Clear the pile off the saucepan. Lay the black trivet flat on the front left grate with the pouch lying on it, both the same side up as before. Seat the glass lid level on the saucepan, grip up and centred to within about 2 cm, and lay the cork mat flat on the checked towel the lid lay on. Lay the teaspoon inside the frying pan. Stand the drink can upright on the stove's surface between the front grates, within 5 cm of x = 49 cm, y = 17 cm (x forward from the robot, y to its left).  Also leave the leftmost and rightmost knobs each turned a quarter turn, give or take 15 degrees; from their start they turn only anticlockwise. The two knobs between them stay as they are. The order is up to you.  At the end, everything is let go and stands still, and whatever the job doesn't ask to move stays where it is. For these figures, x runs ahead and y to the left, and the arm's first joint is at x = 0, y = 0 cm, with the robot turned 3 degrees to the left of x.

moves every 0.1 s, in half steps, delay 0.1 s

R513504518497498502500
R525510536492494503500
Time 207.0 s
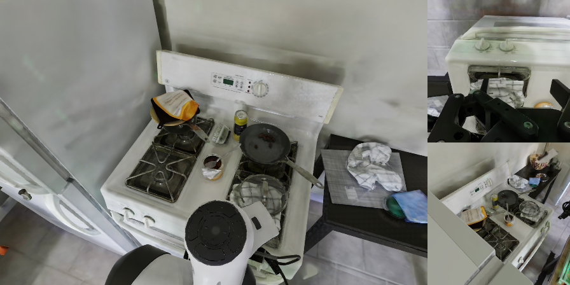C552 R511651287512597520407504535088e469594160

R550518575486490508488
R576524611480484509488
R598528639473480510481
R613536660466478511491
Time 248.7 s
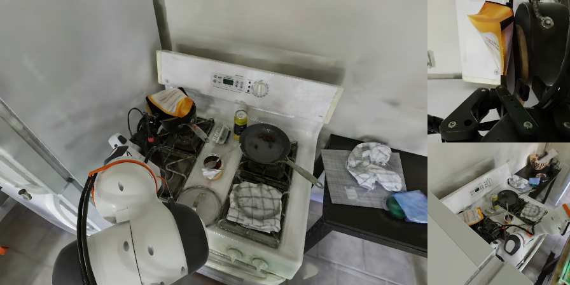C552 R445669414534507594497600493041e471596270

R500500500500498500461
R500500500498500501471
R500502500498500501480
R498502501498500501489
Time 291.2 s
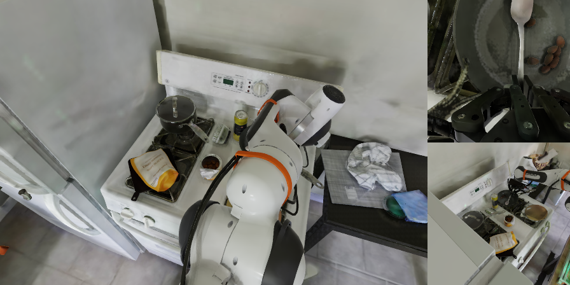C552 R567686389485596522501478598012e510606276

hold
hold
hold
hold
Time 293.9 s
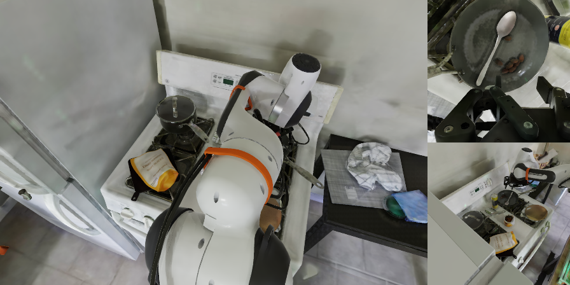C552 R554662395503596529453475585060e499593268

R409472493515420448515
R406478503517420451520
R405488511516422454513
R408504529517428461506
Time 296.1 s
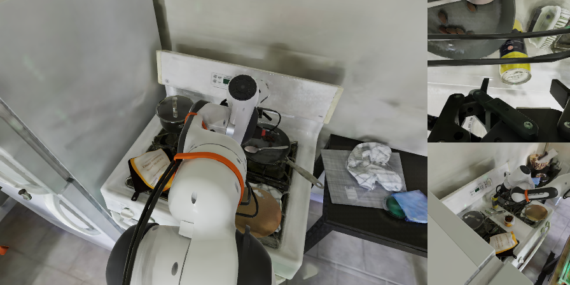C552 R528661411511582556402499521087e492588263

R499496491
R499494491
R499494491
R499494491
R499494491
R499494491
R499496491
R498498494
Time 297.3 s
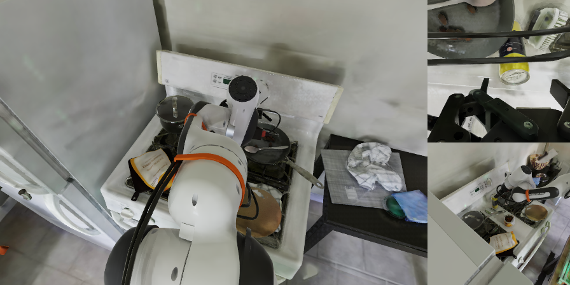C552 R527661410511582556402499521087e492587262

hold
R504520512
R507540527
R510564545
R515582563
R517580569
R516570572
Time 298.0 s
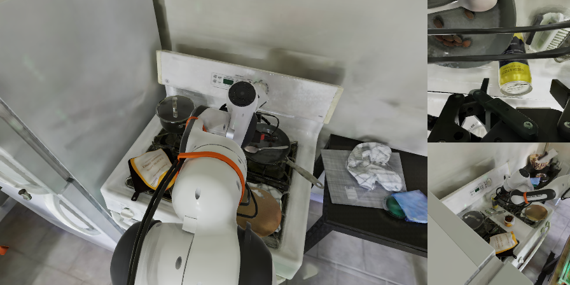C552 R528668411511583555402499521087e493590265

R513546560
R509524547
R507508537503500500460
R504500529503500500460
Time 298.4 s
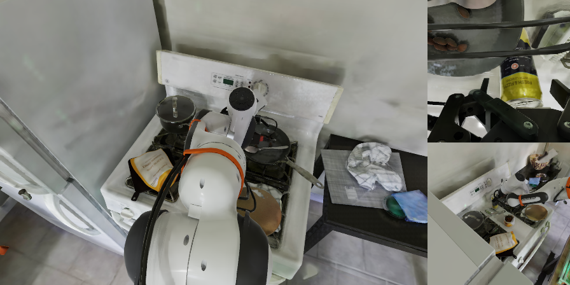C552 R529676416511583555402499521086e494595271

R503500525500500500460
R502502523500500500460
R503506522500500500460
R502508520500500500460
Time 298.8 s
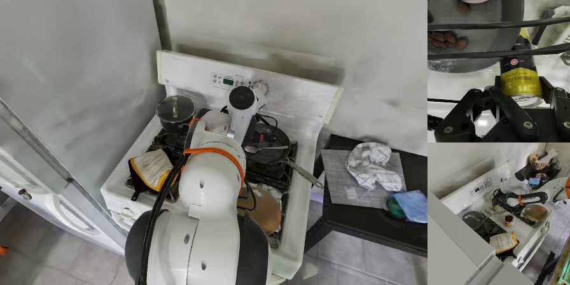C552 R529675417511582556402499521057e494595271

R504508519500500500460
R504508519500500500460
R504508519
R504508519
R504508519
R504508519
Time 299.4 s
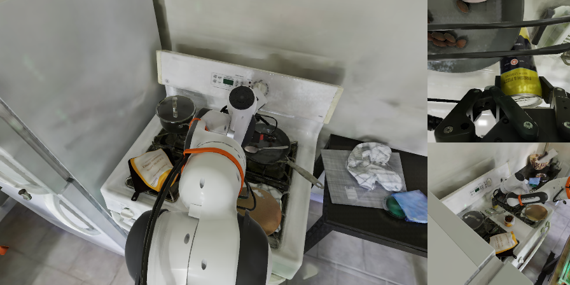C552 R529675417511582556402499521057e494596272

R503508515
R503508510
R501508504
R501508502
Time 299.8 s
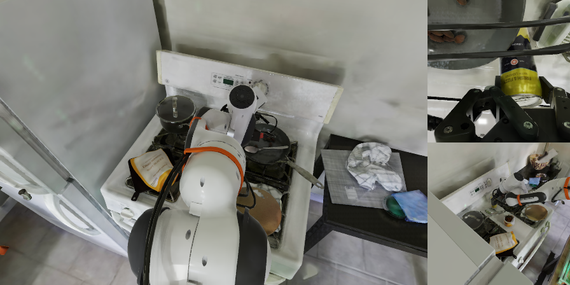C552 R530675420511582557402499520057e494597273

R497486500
R497464500
R493422500
R488380501
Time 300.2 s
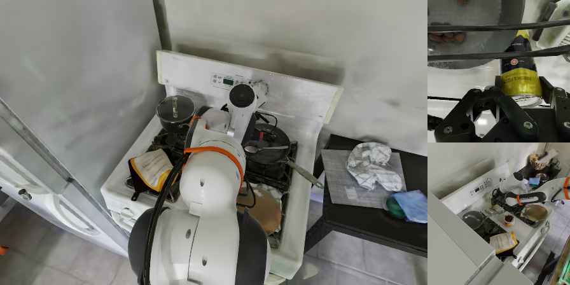C552 R529674420511582556402499520057e494597273

R488344494
R486324483
R488350430
R488384383
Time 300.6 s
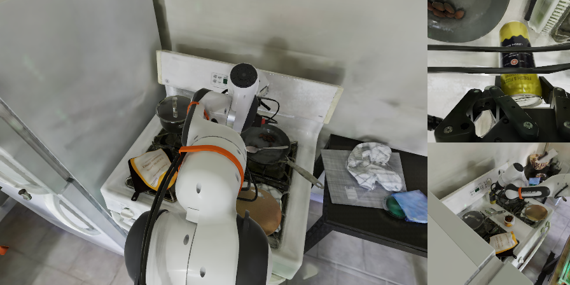C552 R527657421509582557402498519057e494594270

R481432337
R468468302496504501490
R449486286
R436490281
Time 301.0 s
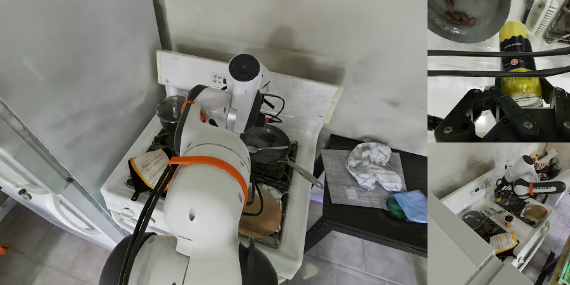C552 R526646407511582556402500519057e492583256

R426492278
R422492279
R411502288
R401510298
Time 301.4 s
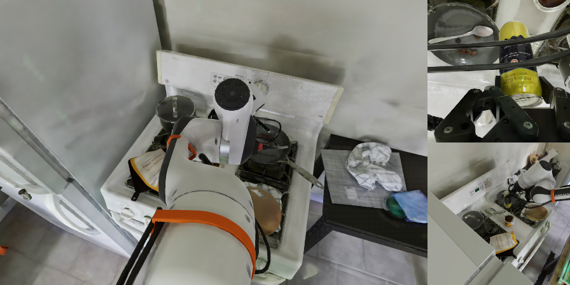C552 R518647381511583554402500520057e491574233

R385528320
R376544338506502501490
R385566366507502500490
R401582388507504500490
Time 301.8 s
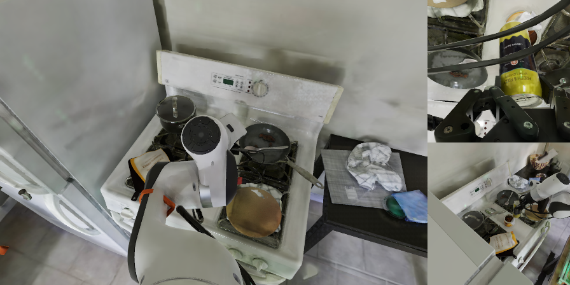C552 R501652359510584553402499519057e490571212

R439592421507504500490
R472596446507504500490
R494578467506504498490
R503560483506504498490
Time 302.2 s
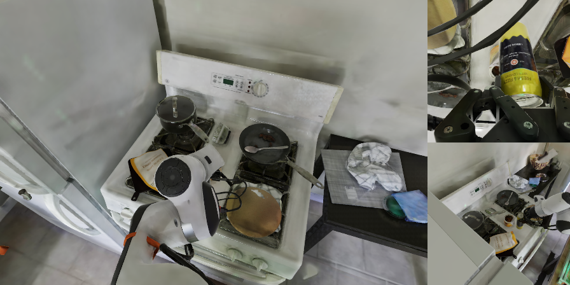C552 R490665349510584554402499519057e487571207

R501532492507502500490
R498510497506502501490
R496496498506502501490
R495488496506502501490
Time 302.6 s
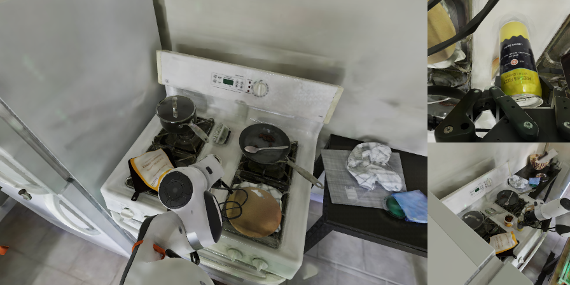C552 R491675347511584554402500520057e486571211

R496486498507502500490
R496486498507502500490
R495488496507502500490
R495488496
R497488495
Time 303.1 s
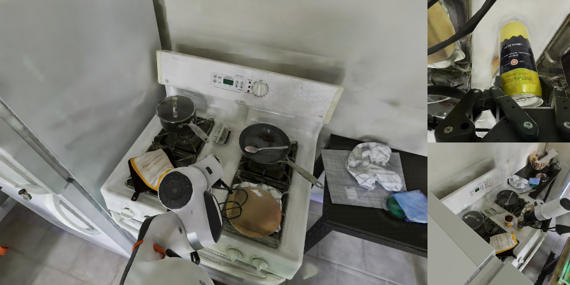C552 R491674347511584554402500520057e486571211

R497490495
R497490495
R497490495
R497490495
R498496497
R498504497
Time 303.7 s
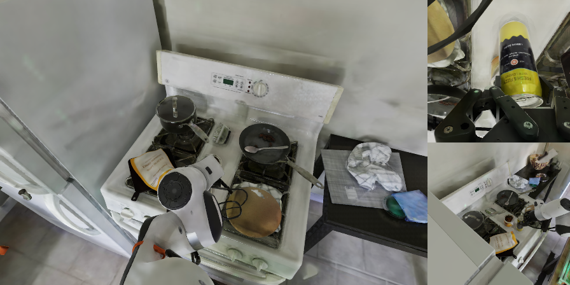C552 R491674348511583555402499520057e486571211

R499506496
R500504497
R499502498500500500531
R499500498500500500531
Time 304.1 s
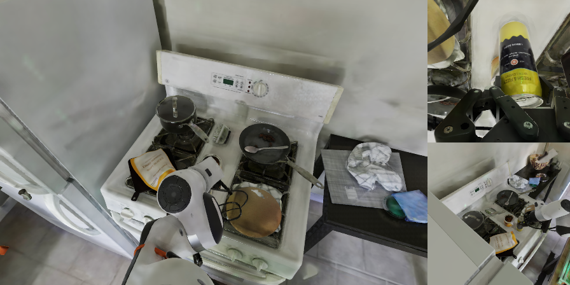C552 R491675347511582555402499521057e485571211

R499500498500500500531
R500502497500500500523
R497482482500500500515
R494464467500500500506
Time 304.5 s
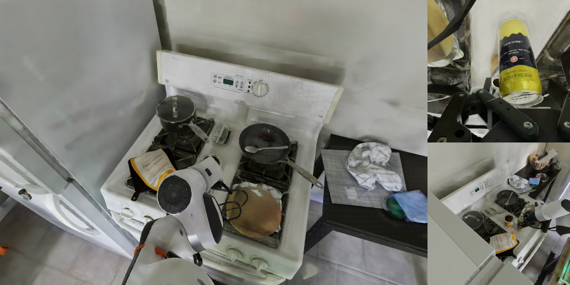C552 R491674348511582556402499520085e485571210

R502432430494502502500
R510410390488502501500
R543430350476504505486
R572458324468506510486
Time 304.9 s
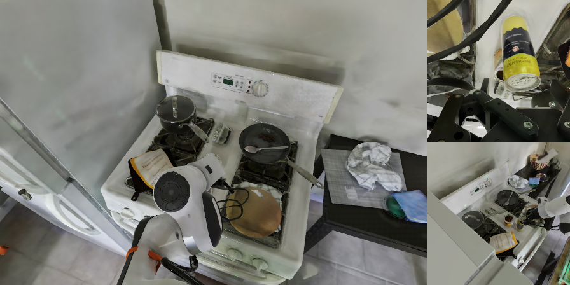C552 R492667345512582556402499522087e486571203

R592494312462508515478
R599516315458508517488
R595526320457506518479
R596528327457506518486
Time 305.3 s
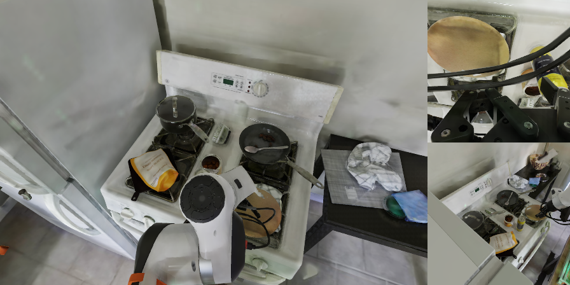C552 R507660323513590541404501529065e489578180

R593548337459506519480
R590566346461506518487
R575606371469504515487
R564640393474500511493
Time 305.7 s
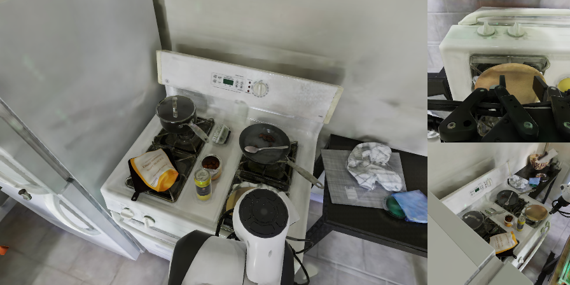C552 R527666297508598520407500536043e488583171

R542672424481498508500
R527690452487496506500
R515684470491496504500
R511672477492494503500
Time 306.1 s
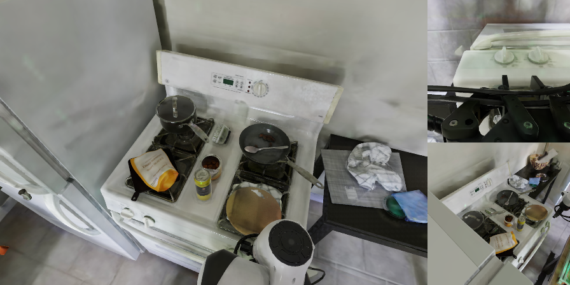C552 R535687287505599514407499538038e488581175

R509636481492494503500
R508608484494496502500
R506570488494496502500
R502542489496496501500
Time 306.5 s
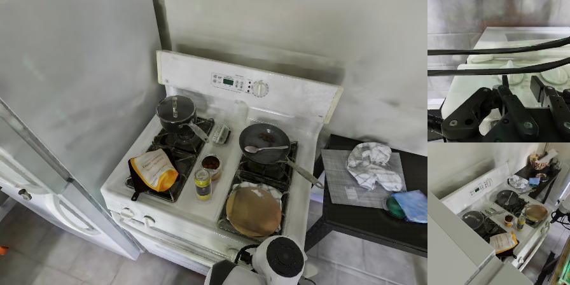C552 R536705285504599513407499537038e492575189

R499524491496496501500
R497514492
R497510492
R497510492
